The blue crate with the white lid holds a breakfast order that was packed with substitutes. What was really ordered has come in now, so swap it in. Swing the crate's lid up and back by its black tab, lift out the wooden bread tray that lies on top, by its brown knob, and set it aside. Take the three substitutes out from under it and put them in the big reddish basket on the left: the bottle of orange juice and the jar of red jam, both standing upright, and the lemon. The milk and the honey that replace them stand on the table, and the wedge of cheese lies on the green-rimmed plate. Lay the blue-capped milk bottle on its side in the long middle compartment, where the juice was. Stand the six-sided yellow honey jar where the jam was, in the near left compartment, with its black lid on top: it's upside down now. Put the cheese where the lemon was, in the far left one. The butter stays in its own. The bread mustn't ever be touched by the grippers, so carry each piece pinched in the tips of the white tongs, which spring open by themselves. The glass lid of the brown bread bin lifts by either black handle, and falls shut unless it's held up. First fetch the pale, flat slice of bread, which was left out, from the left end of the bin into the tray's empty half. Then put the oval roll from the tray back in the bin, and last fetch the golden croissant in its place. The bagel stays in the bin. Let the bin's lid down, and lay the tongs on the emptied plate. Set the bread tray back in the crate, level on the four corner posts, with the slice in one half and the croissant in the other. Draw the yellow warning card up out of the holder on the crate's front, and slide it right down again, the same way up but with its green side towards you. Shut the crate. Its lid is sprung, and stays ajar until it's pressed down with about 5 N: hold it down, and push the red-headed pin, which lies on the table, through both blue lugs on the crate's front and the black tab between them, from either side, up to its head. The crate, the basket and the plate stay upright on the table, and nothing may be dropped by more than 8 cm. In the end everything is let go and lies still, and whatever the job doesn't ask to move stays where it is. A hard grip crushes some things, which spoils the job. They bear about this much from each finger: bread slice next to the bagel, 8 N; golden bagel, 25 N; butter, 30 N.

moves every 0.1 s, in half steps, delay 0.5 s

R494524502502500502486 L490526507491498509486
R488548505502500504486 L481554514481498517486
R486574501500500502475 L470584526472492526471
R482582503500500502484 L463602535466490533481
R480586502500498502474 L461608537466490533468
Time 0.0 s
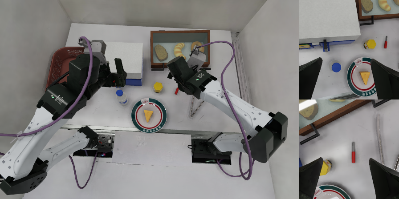C572 R541668339525566571591509460085 L464636326527554580596477483085

R478586498500498502484 L461604541468490533481
R480574496500498502480 L469592537478492524479
R480562498500498502490 L479580534485494517492
R482542499500498502489 L486562525493498511494
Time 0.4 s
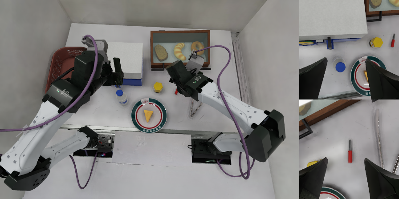C572 R542680337527568568591504459056 L460647330516566573599486491052

R484532501502498504495 L492544527500498506500
R484522501502498502495 L496528522504500504500
R488520499 L495524518506500504500
R486512501 L495518514504500504500
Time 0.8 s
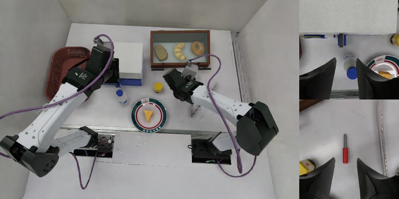C572 R542692335529570565592499460034 L457662334505578562600496496029

R488508501 L493514513
R486502503 L495506512
R486502503 L493504513
R488502503 L495500512
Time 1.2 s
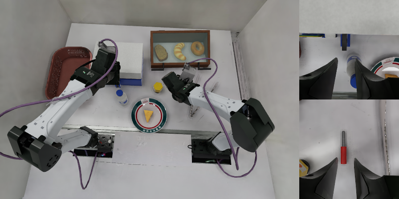C572 R542697334529571564592498460028 L456669335503580560600498497029

R488502503 L495500510
R490502503 L495500510
R496500502 L493500511
L493500509
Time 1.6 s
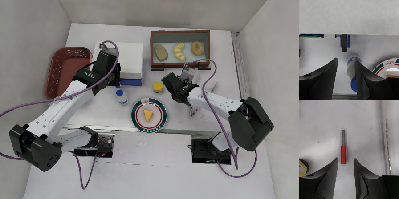C572 R542697334529571565592498460028 L456671335503580560600498497029

L494500506
L496500504
L496500502
hold
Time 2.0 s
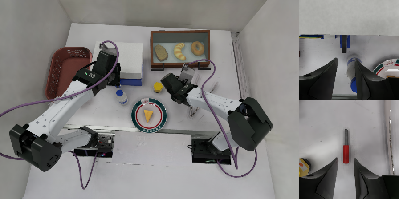C572 R540697334528570566592500461028 L456671336504579561600498496029

hold
hold
hold
R497516510502500502500 L505514514504500498500
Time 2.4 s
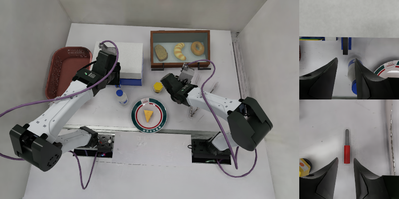C572 R540697334528570566592500461028 L455671337503579561600499497029

R491532519506500506500 L508528529508500495500
R495544518504500504500 L506546532506500496500
R501548514500500500500 L504552528
R503534512 L506544520504502498500
R503524510 L507534515504502496500
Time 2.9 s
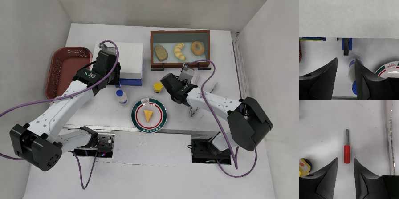C572 R540697334528570566592501461028 L455671337502579562600499497029

R506520506500500500500 L509524513502502496500
R506518504498500498500 L507518510
R506512506 L506514506500502498500
R506508504 L506514502
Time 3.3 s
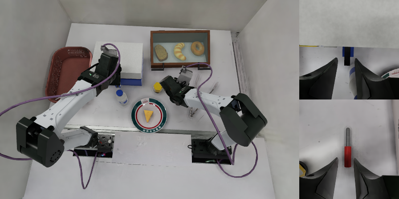C572 R539705335527570566592501461028 L454681339501579561600501498029

R504502506 L506508500
R504502504 L506506500
R504502504 L506500500
R504502504 L506498502
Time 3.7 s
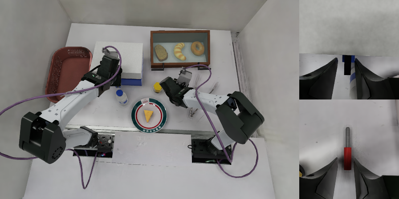C572 R540707335528570566592501461028 L454684341500579562600501498029

R504502504 L506500500
R502502502 L506500500
L506500500
L506500500
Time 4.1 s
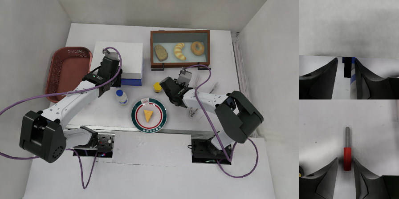C572 R540707335528570566592501461028 L454685341500579562600501498029

L506500500
L504500498
L504500498
hold
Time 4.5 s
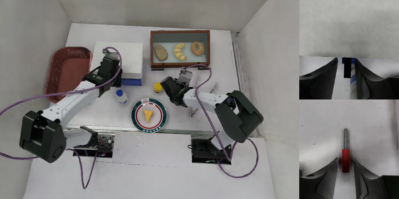C572 R541708335528570566592500461028 L454685341501579562600501498029

hold
hold
hold
R498500500500500500494 L500500500498500500494
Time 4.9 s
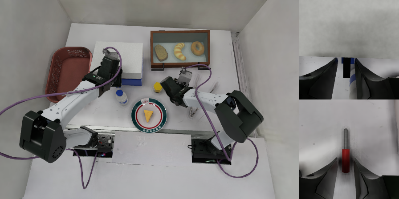C572 R541708335528570566592499461028 L454685341502579562600500498029

R498500502500500500494 L500500500498500500494
R498500502500500500488 L500500500498500500488
R500498502500500500488 L500500500500500500488
R498496502500500500488 L500498500500500500488
R498496502500500502492 L500498500500500500492
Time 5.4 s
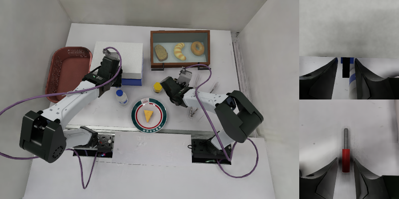C572 R541708335528570565592500461025 L455685341502579561600500497025

R498496502500500500492 L498498500500498500493
R498496502500500500495 L496498500500498502494
R498496502500500500495 L496498500500498502495
R498496502500500500504 L496498500500498502495
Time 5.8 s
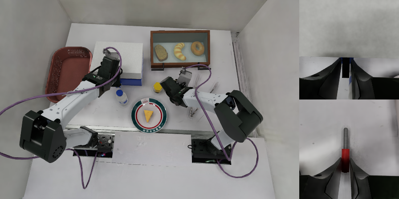C572 R541708335528570565592499461014 L455685340503579561600499497011

R503476492 L492480497498498504504
R511456481496500496500 L487460493496498506500
R515454457498498498500 L488430501500498506500
R515454439504496502500 L489404509504498506500
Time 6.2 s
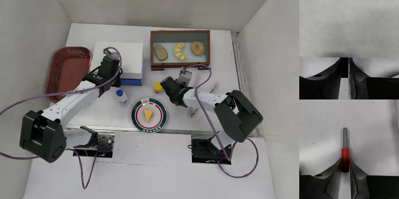C572 R541708335528570565592499461013 L455685340503579561600499496010

R519472414504494502500 L490382527510500503500
R530498391498492498500 L491364543516500503500
R541512384495494492500 L493356563520502502500
R546512388497496492500 L494358579524502502500
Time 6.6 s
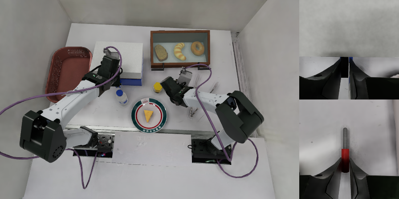C572 R542705333529571564592497461013 L455683341502580560600500496010

R548508390499498492500 L497364596526502500500
R552506394501500492500 L499364612532502500500
R549504404504500494500 L500366634538500499500
R543506410506498496500 L502370650544500499500
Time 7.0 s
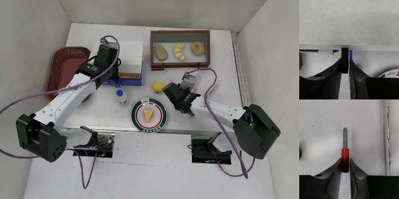C572 R542701321522571567594501467013 L455667346502578563600500496010

R531520435508498495500 L502384660548500498500
R523534458508498495500 L503396666552500498500
R527542482508502493500 L503414662550500498500
R528540494505502492500 L502428660550500498500
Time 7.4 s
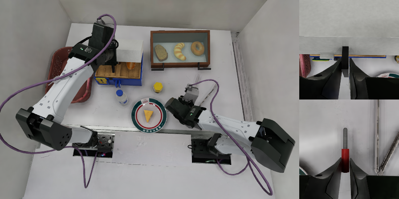C572 R544701304516573567596503474013 L456650360503574568600500496010

R524530498507502491500 L501444640544500497500
R524524500507502491500 L501454618538500497500
R524518500507502491500 L501464612534500497500
R524512500507502491500 L499470616534500497500
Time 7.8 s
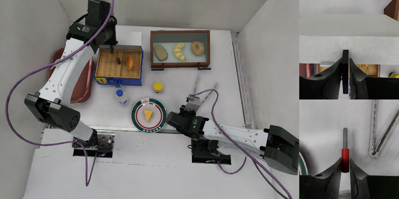C572 R545705296513573567597503477013 L456639380503562578600500496010

R520508502508502493500 L498480602530500498500
R520506502508502493500 L497488585524498498500
R520506500508502493516 L494486553518498499500
R522506500507502491516 L495482535512498499500
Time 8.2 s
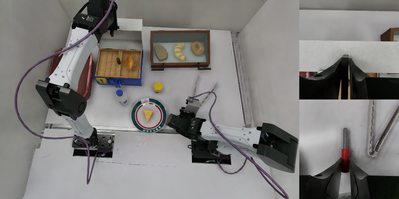C572 R546708296514573566597502477013 L457637394503553585600500496010

R520506500506502494514 L494482523510500499500
R512504501504502496500 L493480519510500499500
R506502502 L493480515510500499500
L493480515510498499500
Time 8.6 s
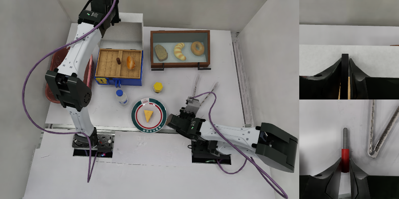C572 R546708296514573567597502477015 L457638406503546589600500497010

L493480515510498499500
R519470488495496488500 L493480513510500499500
R538440479488494477500 L493480513508500499500
R506396498491482485500 L495480510508498499500
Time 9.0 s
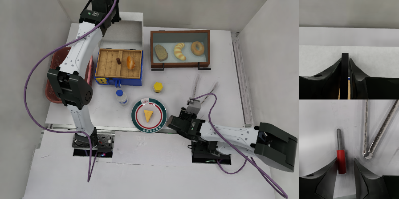C572 R548709296517571569597500476029 L457639407503546589600500497010

R462362523496470496500 L495480508508498499500
R411374563500452504513 L494480504506498500500
R383402589502438506513 L494480502506498500500
R379442598500432500520 L494480502506498500500
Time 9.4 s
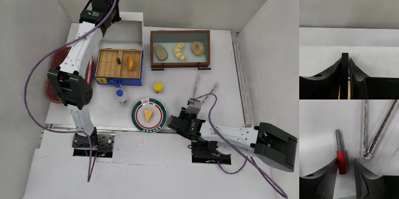C572 R550707295519571568597496477029 L457639407503545589600500496010

R368456603500428504511 L494480502506498500500
R364456603501428508517 L494480502506498500500
R362450609503432512510 L494482502506498500500
R374458604505442514511 L494482502
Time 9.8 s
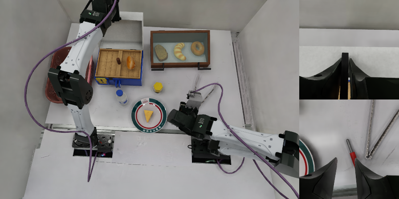C572 R541688305507569572600498493043 L457639408503545589600500496010

R387468595505452514500 L496482502
R410480575505464514500 L496482502
R427484562505474514500 L496482502
R440480549505480516500 L496482502
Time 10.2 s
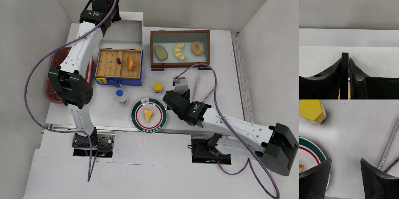C572 R529687317493571570599495515061 L457639408503545589600500496010

R449476544505484516500 L496484502
R455472538505486516500 L496484502
R459470535505488516500 L496484502
R460468529505490516500 L496484502
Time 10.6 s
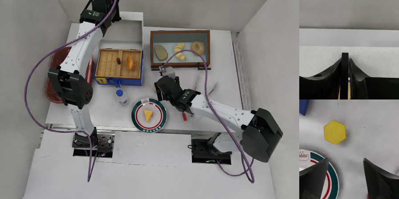C572 R518689328484573567595494530065 L457639408503545589600500496010

R464466525505490516500 L496484502
R466464523505490516500 L496484502
R466464523505490516500 L496484502
R466464523505492516500 L496484502
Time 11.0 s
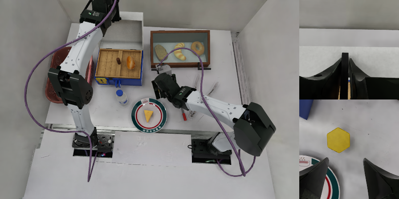C572 R517691331483573566595494532065 L457639408503545589600500496010

R469468520505492514500 L496486502
R479482510503494508500 L498486502
R490496501 L502486502
L506488500
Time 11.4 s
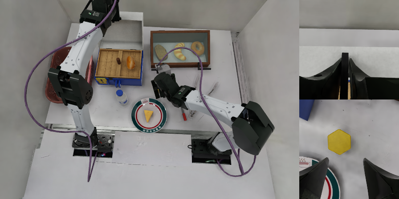C572 R515690332481572566594495533065 L457639408503545589600500496010

L508488499
L508488499
L508488499
L508488499
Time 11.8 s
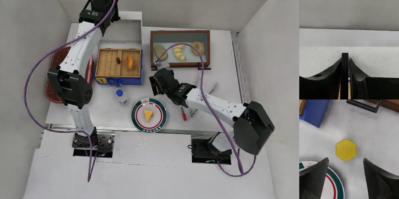C572 R512686334475570567593499535065 L456639408502545589600500498010

L508488499
L508490499
L506488500
L506490500
L506488500
R495514514504502504500 L506490500504502498490
R486528527507504508500 L506490500
R484546529506504506500 L506490500
R490558525504504504500 L506490500
R499554516502504500500 L506490500
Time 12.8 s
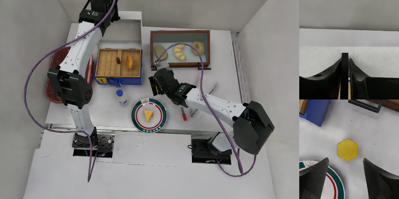C572 R512687334475570567593499536065 L456639408502545589600500498010

R507550508 L506490500
R510542501500502498500 L506490500
R514540499 L506490500
R516536497498502496500 L506490500
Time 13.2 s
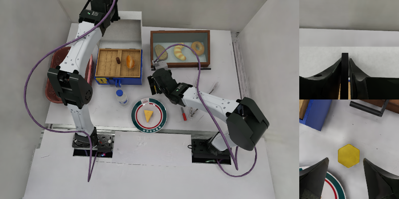C572 R509693338474569568594500535065 L456639408502545589600500498010

R517536493496502496500 L504490502
R517530489496500496500 L506490502
R515524489 L504492502
R515522489 L504490502
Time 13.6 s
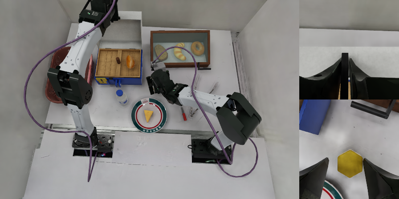C572 R508696340474568569594500535065 L456639408502545589600500498010

R515522489 L504492502
R515522489 L504492502
R513520489 L504490502
R504510494 L504492502
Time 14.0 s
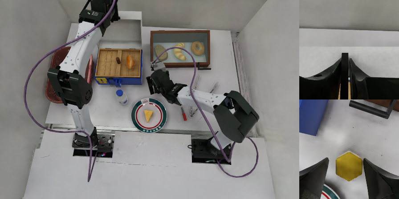C572 R509698340475569568594500534065 L456639408502545589600500498010

L504492502
L504492502
L504492502
L504492502
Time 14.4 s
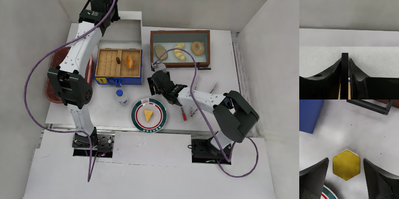C572 R511700339477570568594499534065 L456639408502545589600500498010

L504492502
L504492502
R502500498500500498460 L504492502502502500516
R502500500500500498460 L504492502502502500516
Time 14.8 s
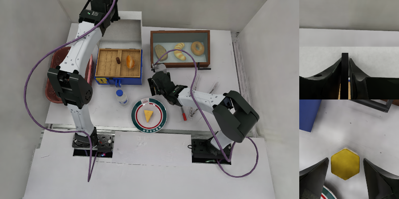C572 R510701339476570568594499534065 L456639408502545589600500498010

R502500500500502498460 L504492502502502500515
R502500500500502498460 L502550500484500503500
R502500500500502498460 L503636510461500509500
R504500500500502498460 L501690516447500512500
L499690514445500512500
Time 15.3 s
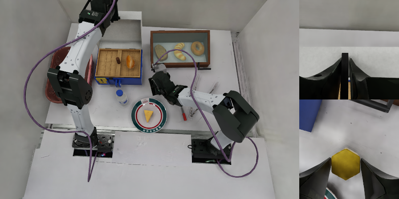C572 R510701339476570568594500534048 L456631409503536593600498497024

R515480489493502492490 L504662476449506514500
R528460478487502487490 L509620435455512514500
R546424476489506489490 L512592397459530515500
R560388477494512494490 L514546373467546515500
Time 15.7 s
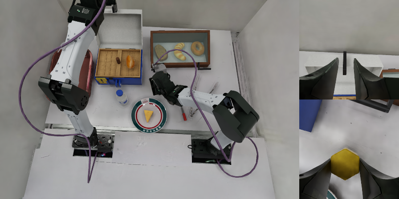C572 R510701339476570568594500534048 L456615408504521598600495497025

R581376486502518504490 L516518374475556512507
R600378494509526509490 L513520389477560512507
R621404489507530508490 L505552403471558514509
R638436473500530504490 L497586408463556517500
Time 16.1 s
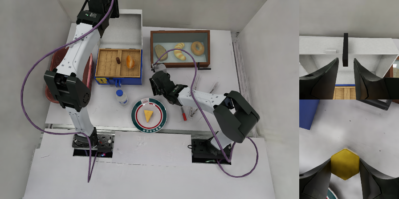C572 R514699335481575563594496534048 L456639403506544589600501492025

R643462461494528498490 L497600406459554517506
R637468459494526498490 L500592402461556515500
R621466463496522500490 L499578404467554515505
R610466463496518502490 L499570406471554512500
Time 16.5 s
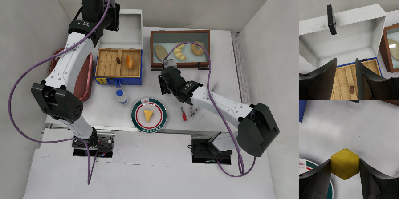C572 R529682335485572567597498523048 L458638389526549583594505467034

R600470466496514502490 L498576418473546510500
R594474469496512502490 L496586428473540508500
R586480469498510502490 L495584440474530506500
R580482472498508502490 L494576448476522504500
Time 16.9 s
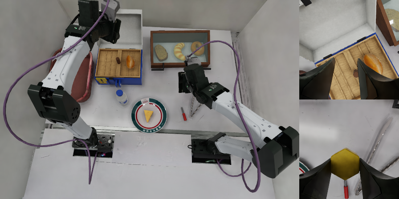C572 R549677331497573568600497508048 L458650382538562569585507448039

R574482472498506504490 L497564456478514502500
R572480476500506504490 L497556462478510500500
R571478478500504504490 L497548466480508498500
R569476481502504502490 L498542470480506498500
